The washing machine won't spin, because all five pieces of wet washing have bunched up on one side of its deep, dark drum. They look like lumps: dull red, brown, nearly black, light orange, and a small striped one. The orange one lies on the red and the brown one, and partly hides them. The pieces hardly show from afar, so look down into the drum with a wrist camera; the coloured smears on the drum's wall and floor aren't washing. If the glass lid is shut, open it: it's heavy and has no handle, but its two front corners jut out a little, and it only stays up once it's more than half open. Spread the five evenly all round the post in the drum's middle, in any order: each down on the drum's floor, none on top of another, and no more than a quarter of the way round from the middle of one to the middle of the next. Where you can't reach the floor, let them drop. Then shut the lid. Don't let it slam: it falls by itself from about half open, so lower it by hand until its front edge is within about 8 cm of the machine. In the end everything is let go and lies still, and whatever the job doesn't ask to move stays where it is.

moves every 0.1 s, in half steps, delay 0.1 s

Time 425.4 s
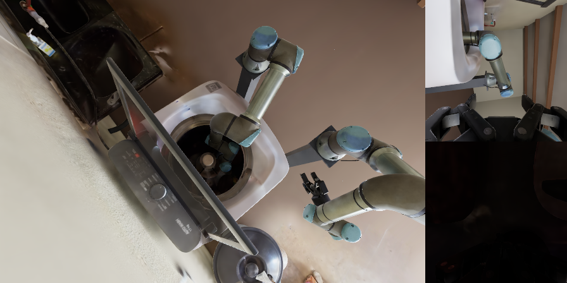C580 R505949336482571568406508466000 L609786268457496590513401501088

R495502504
R495502504500496500500
R495504504
R494504506502496501500
R495502504
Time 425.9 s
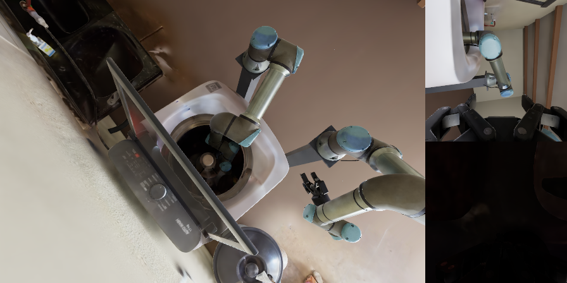C580 R504949336480571567407508465000 L609786268457496590513401501088

R495502504
R498502503
R498502503
R501502505
R501502505
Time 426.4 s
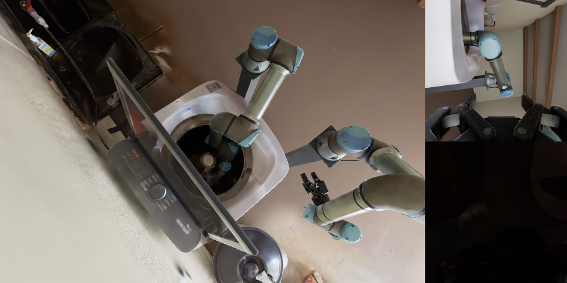C580 R503949336480571568407508464000 L609786268457496590513401501088

R502502504
hold
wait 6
R504492500
R510486499500504500500
R508474498503504499500
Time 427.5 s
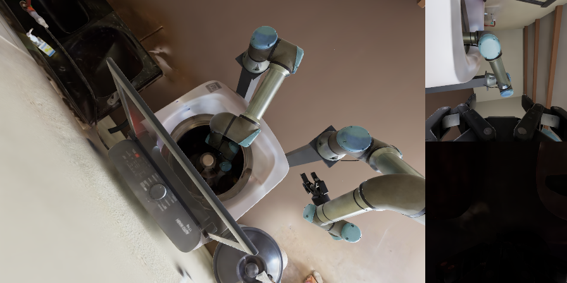C580 R504949337480570568407508464000 L609786268457496590513401501088

R500468496505502499500
R497464498510500499500
R495464497510500499500
R496474495506500501500
R497474494506500501540
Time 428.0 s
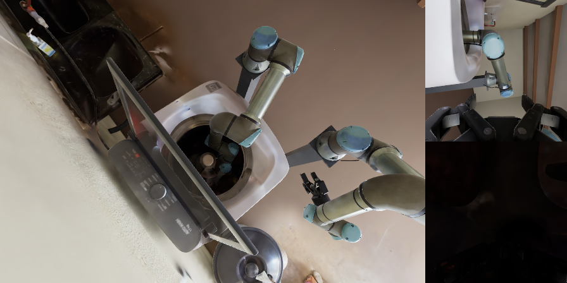C580 R504941337482566573407512466000 L609786268457496590513401501088

R498470496506500501540
R496464495509500501540
R496466495507500500540
R498480496504500500540
R497490494500500500540
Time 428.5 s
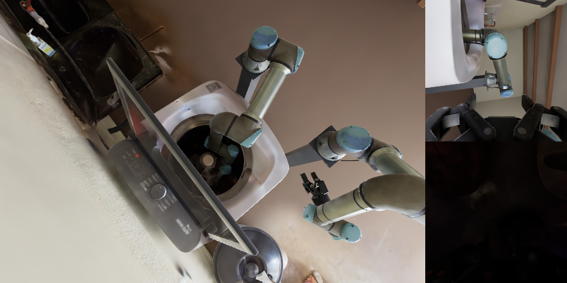C580 R504936337481562577407514466046 L609786268457496590513401501088

R498498496500500500535
R498498496500500500522
R498498496500500500510
hold
hold
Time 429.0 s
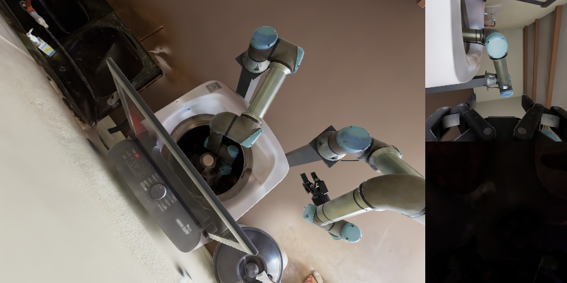C580 R504935337481561577407514466088 L609786268457496590513401501088

hold
R505482496495506504500
R522440490488522512500
R548390486480544523500
R564358486477556528500
R568360496478554526500
R551400500485538517500
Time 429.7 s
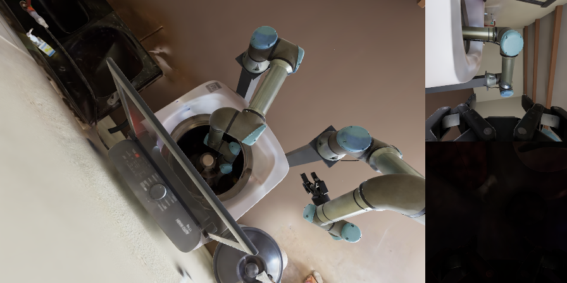C580 R513916335492568572400498492088 L609786268457496590513401501088

R527452502493520508500
R507490500499506502500
hold
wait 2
R498478487498500496500
R493422457493504484500
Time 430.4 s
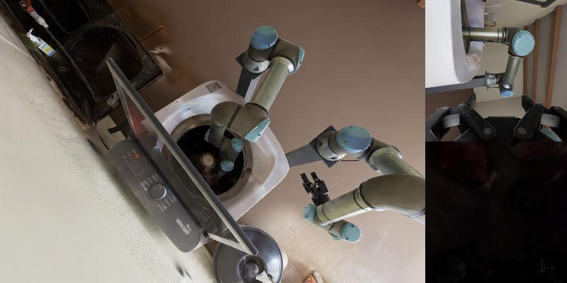C580 R518906335498572570400493505088 L609786268457496590513401501088

R490350422486506469500
R491302409479506460500
R497302422478504462500
R502354450483504474500
R502430478491502488500
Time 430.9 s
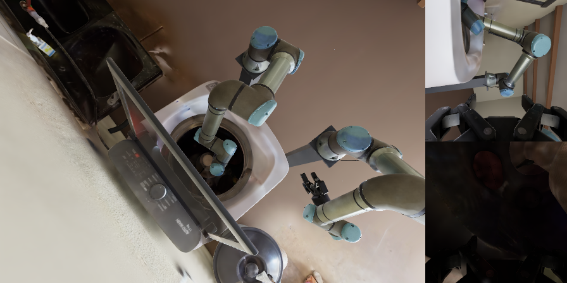C580 R516871319518578560402517508088 L609786268457496590513401501088

R502482497
hold
hold
hold
hold
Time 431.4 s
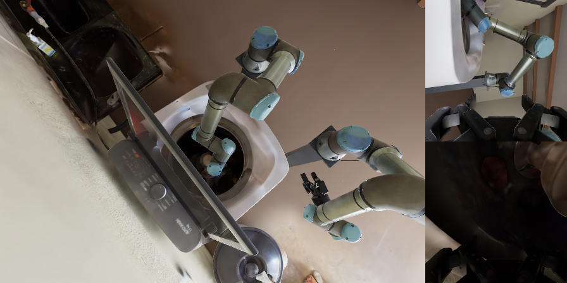C580 R517866318521578558402520508088 L609786268457496590513401501088

R492490498500506500500
R474464496499522497500
R448422493497546494500
R418376494495568492500
R394336498494588490500
R374300509494602487500
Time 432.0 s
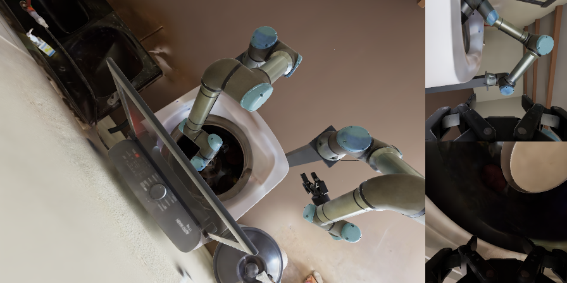C580 R503846317545578544414525543088 L609786268457496590513401501088

R361268523493614484500
R352244538494620483500
R351230556493624480500
R407328540496578486500
R412326551495578485500
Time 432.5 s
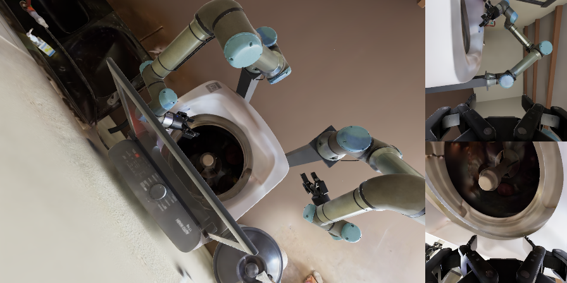C580 R472791326569570484484537592088 L609786268457496590513401501088

R410306563492584482500
R384244592488610477500
R407274587488596477500
R427312580489580480500
R449358563490560485500
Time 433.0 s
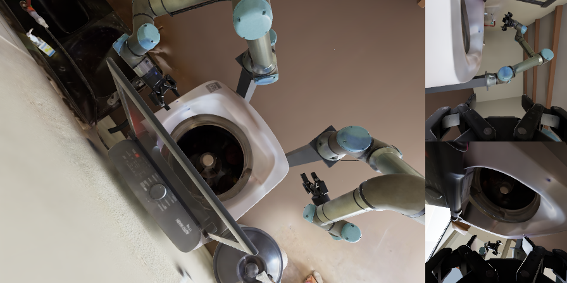C580 R454749341555558440545540580088 L609786268457496590513401501088

R469414540493536491500
R488464516498516496500
R495492504
hold
hold
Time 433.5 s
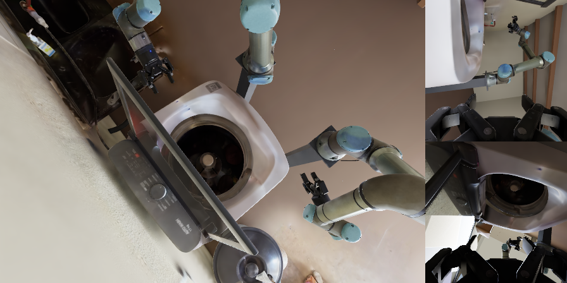C580 R449734348543553427564540566088 L609786268457496590513401501088

hold
R496496500
R486484496499500497500
R472466493497502494500
R458450489496502491500
R447436487495502488500
R440426483496502486500
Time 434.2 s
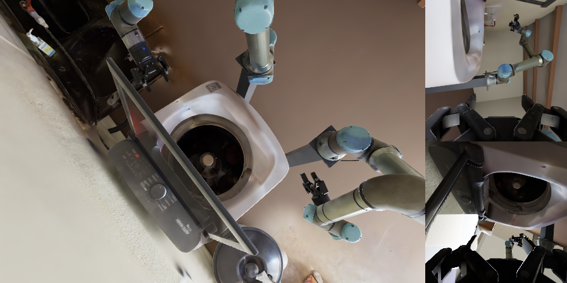C580 R443727347544550425566538565088 L609786268457496590513401501088

R436418479495504485500
R437414477495504485500
R438414475494504483500
R442416475494504483500
R448420474494506483500
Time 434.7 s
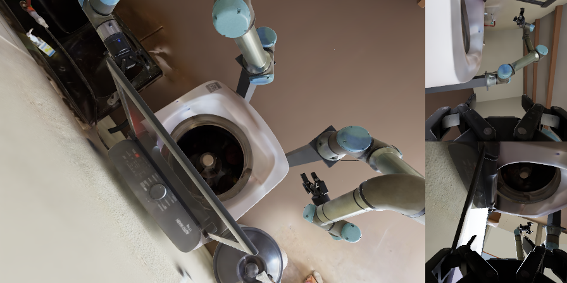C580 R428706342548540422573532561088 L609786268457496590513401501088

R457424475496504484500
R466434475496504484500
R472442477497504485500
R480452479496504486500
R485462482497502489500
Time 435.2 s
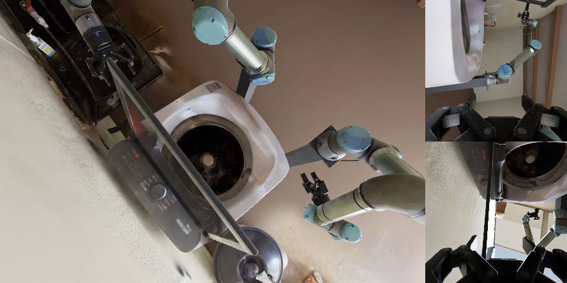C580 R421691337549533419578525557088 L609786268457496590513401501088

R490476485498502492500
R494486490
R498496496
hold
hold
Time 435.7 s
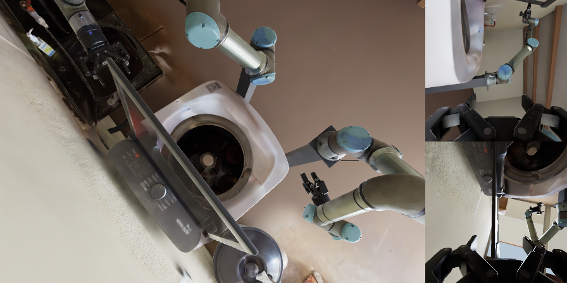C580 R419686335549530418580523556088 L609786268457496590513401501088

hold
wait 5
R503502488501500498460
R505504475501500498460
R508506467501500498460
R509502468501500498466
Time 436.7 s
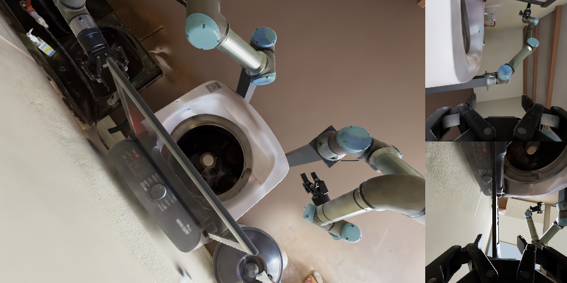C580 R419688332550530418580521556062 L609786268457496590513401501088

R513502470501500498482
R515504470500500500490
R519506472
R518504473
R514500488
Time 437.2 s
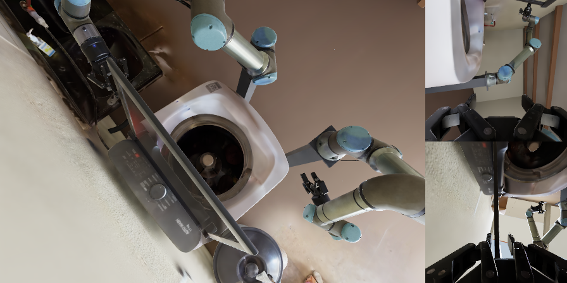C580 R422690326550529419580520557035 L609786268457496590513401501088

R511498497
R509498505498500503500
R509498505
R508498507
R509498505498498503500
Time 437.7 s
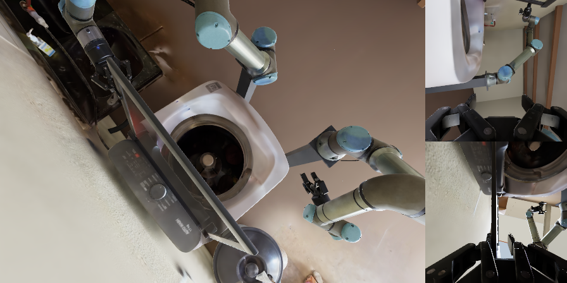C580 R424690325550529418580522556035 L609786268457496590513401501088

R509498508
R513500510496496502500
R515500514496494502500
R517502515495494504500
R520504517494492506500
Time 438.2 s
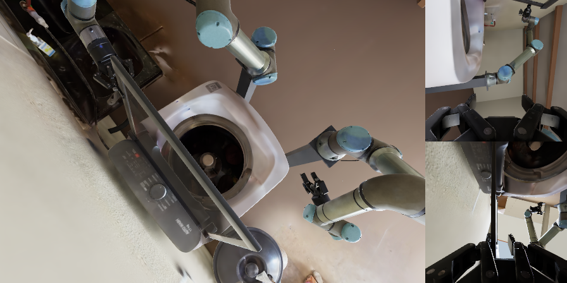C580 R426691327551528419578525558036 L609786268457496590513401501088

R524508519492490505500
R526508522491488507500
R526508522491490507500
R526510522491490507500
R526508522491490507500
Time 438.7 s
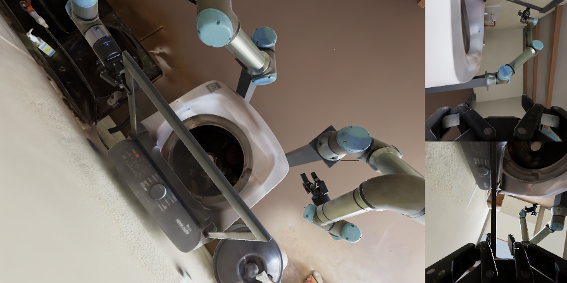C580 R432693332556525421571533562036 L609786268457496590513401501088

R524506519494490506500
R524506519494490506500
R524508519494490506500
R527510521493490508500
R527510521493490508500
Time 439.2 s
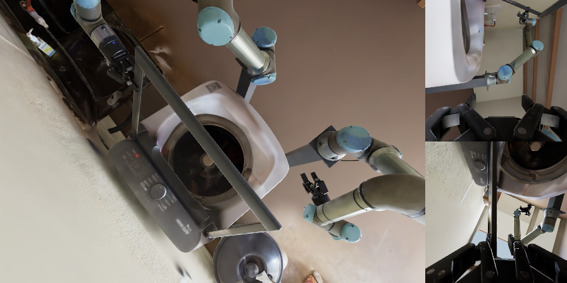C580 R437696336561523425565539565036 L609786268457496590513401501088

R524508519494492506500
R522508518494492506500
R522510518494492506500
R526512520493490508500
R526512520493490508500
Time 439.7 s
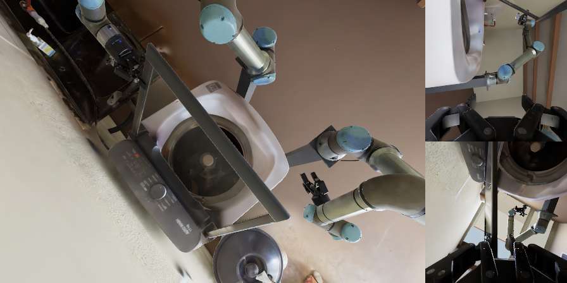C580 R442699340565523428558545567036 L609786268457496590513401501088

R522510518493492508500
R520510517496492507500
R522512518496492507500
R524514519495492509500
R524514519493492508500
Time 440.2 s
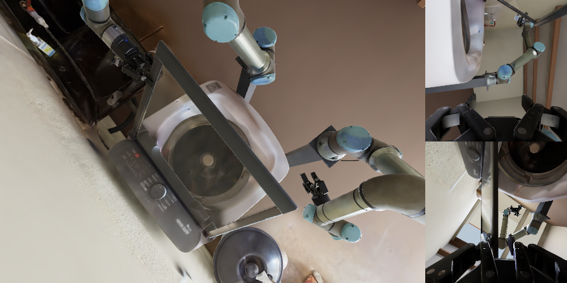C580 R446702343569523431552551569036 L609786268457496590513401501088

R520510517496492507500
R520512517496492507500
R520514517495492509500
R524516519495492509500
R521514519495492509500
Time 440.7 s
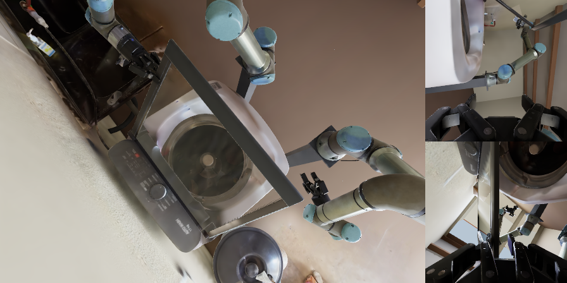C580 R451706348572524435544557569036 L609786268457496590513401501088

R523514520496492507500
R522514518495492509500
R524516519495492509500
R518512513496494507500
R517512515497496505500
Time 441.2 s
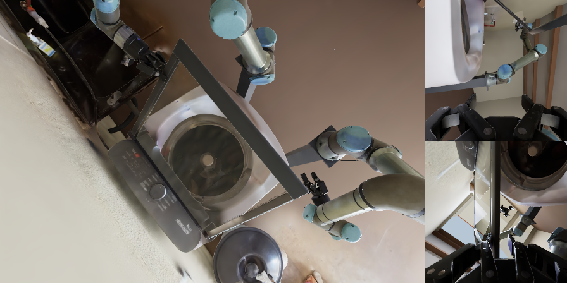C580 R456710351574526438537561570036 L609786268457496590513401501088

R517514515496496507500
R520518517495496509500
R520518517495496509500
R521518515495496509500
R520518517495496509500
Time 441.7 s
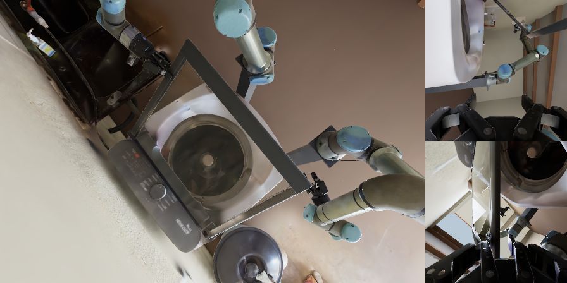C580 R460714355575527440532566569036 L609786268457496590513401501088

R520518517495496509500
R515514514496498507500
R516514512496498507500
R516516512496498507500
R520518514495498509500
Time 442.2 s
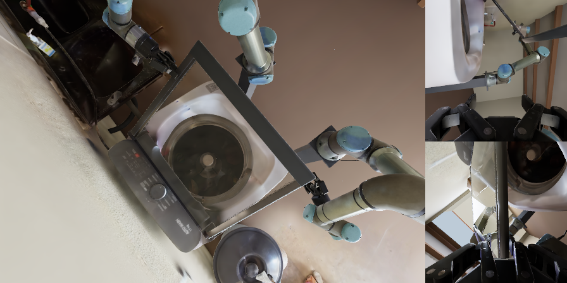C580 R464718358575529440526570567036 L609786268457496590513401501088

R520518514495498509500
R520518517493498508500
R520518517494498506500
R520520517495498509500
R516514512496498507500
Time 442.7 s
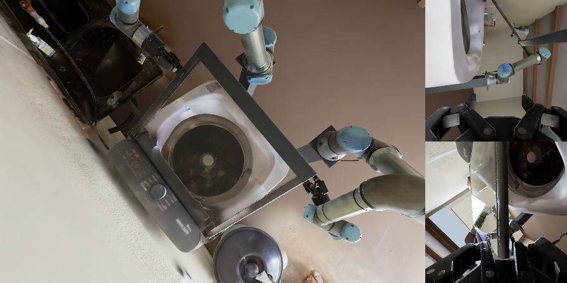C580 R468723361574530440521574564036 L609786268457496590513401501088

R515516511496500507500
R515518511496500507500
R518522513495500509500
R518520513495498509500
R518520513496498507500
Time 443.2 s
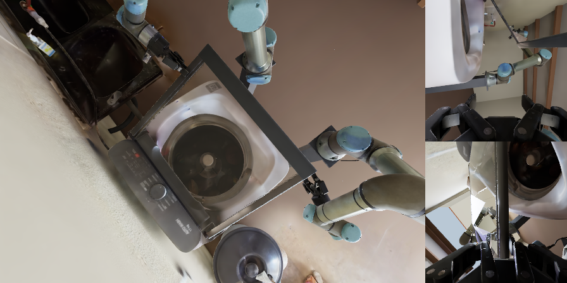C580 R472728364573532440517577561036 L609786268457496590513401501088

R518522513495498509500
R520522514495500509500
R515516511496500507500
R515516511497500505500
R513520510496498507500
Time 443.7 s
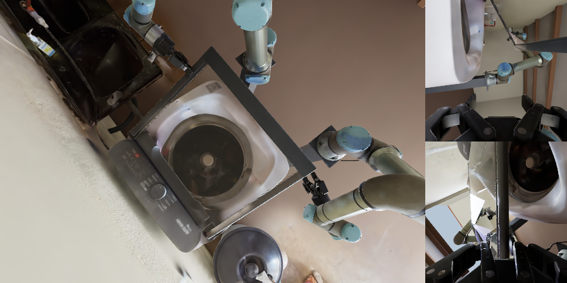C580 R476733367572534439512580559036 L609786268457496590513401501088

R516524512495500509500
R515524511495500509500
R516524512495500509500
R516524512495498509500
R516524512496498507500
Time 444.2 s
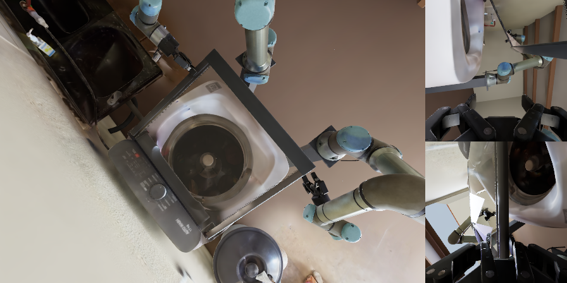C580 R479740370570536438506583555036 L609786268457496590513401501088

R511518509497500505500
R511520509496500507500
R511520509496500507500
R513526510495500509500
R514526508496500507500
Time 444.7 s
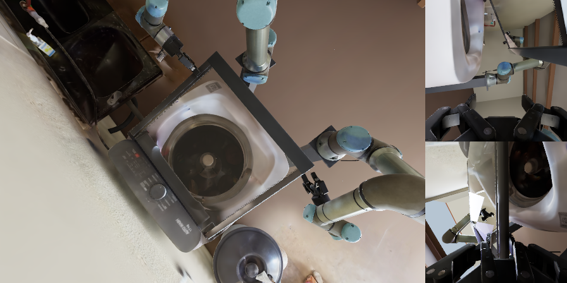C580 R482745372569537437502585553036 L609786268457496590513401501088

R516526509495500509500
R516526509496500507500
R513524510495500509500
R509520508496500507500
R509522508496500507500
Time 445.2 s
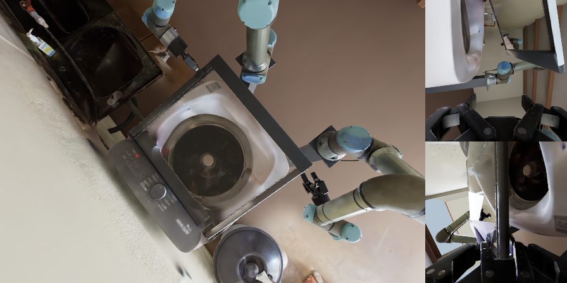C580 R485751374566539436497587549036 L609786268457496590513401501088

R509524508497500505500
R510528506496500507500
R509528505496500507500
R509530505493500508500
R509528508493500508500
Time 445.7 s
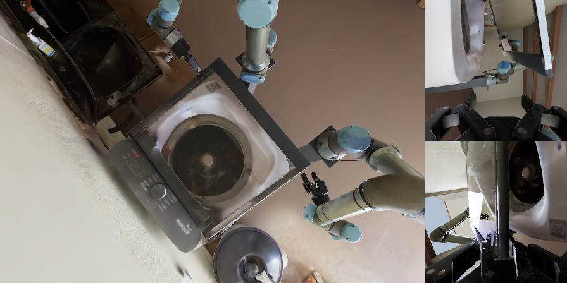C580 R487757375564540435493588546036 L609786268457496590513401501088

R509528508493500508500
R508524507497500505500
R505524503497500505500
R505526503497500505500
R505530503496500507500
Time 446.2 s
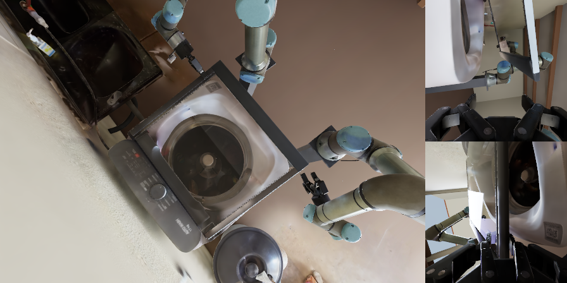C580 R489764377562540433488590543036 L609786268457496590513401501088

R507530504495500509500
R507532504495500509500
R504532505493500508500
R504530505494500506500
R502524504495500504500
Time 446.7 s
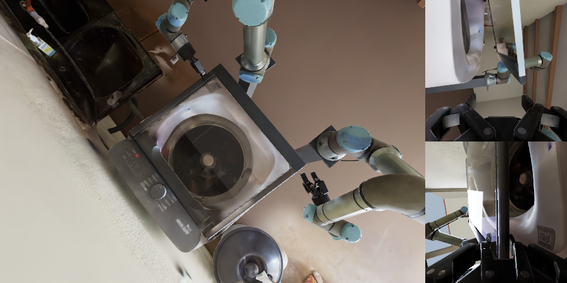C580 R490772378560541431482590539036 L609786268457496590513401501088

R503524502497500505500
R502526501497500505500
R502530501496500507500
R502532501494500506500
R502532501493500508500
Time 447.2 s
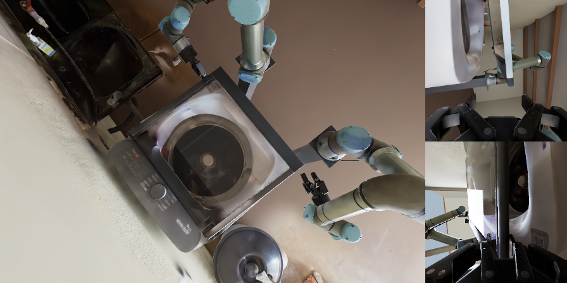C580 R491778378558542430478591536036 L609786268457496590513401501088

R502532501493500508500
R502530501496500507500
R502524501497500505500
R500524500497500505500
R500528500494500506500
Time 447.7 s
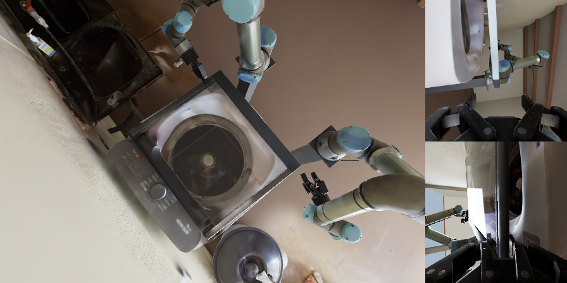C580 R491784379556542429474591533036 L609786268457496590513401501088

R498532499494502506500
R498524499495502504500
R490512508
R485504517
R479500527
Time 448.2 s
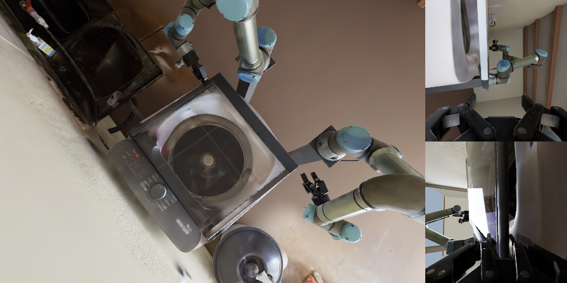C580 R490789379555541427471591530036 L609786268457496590513401501088

R479500527
R478500526
R478502526
R481502524
R482494522501500503540
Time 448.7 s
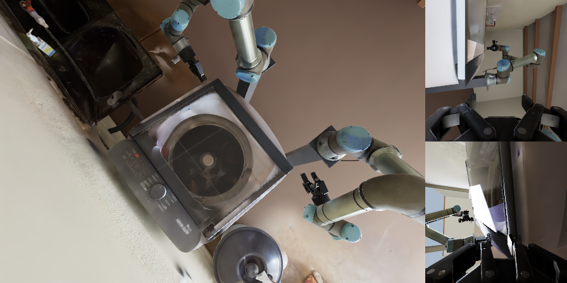C580 R486790385555541427471591530036 L609786268457496590513401501088

R483484520501500503540
R482478522502500501540
R482478522500500500538
R482478522500500500525
R482480519500500500513
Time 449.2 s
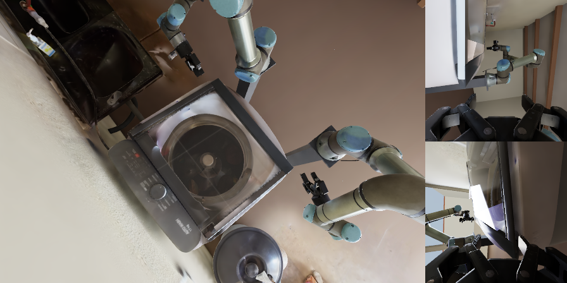C580 R482786390555542427471591530081 L609786268457496590513401501088

R486476515
R488472512
R491468511
R491468511
R492468509
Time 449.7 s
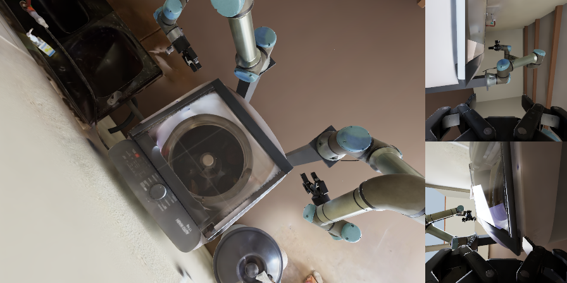C580 R480780393555541427471591530088 L609786268457496590513401501088

R492466509
R494476506
R495488504
hold
hold
